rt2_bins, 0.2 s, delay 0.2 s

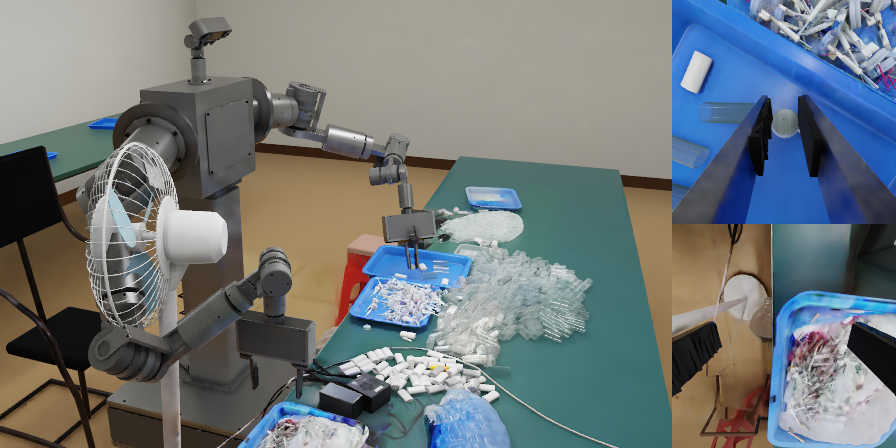R 407 -532 83, 0 -1 -100, 100 3 0, 96. L 517 271 60, 22 -29 -93, -85 -52 -3, 18. Camera 936 -1617 900, -32 88 -34, 94 34 0

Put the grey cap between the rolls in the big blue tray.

0 128 128 128 128 128 128 1 121 142 126 126 129 120 245
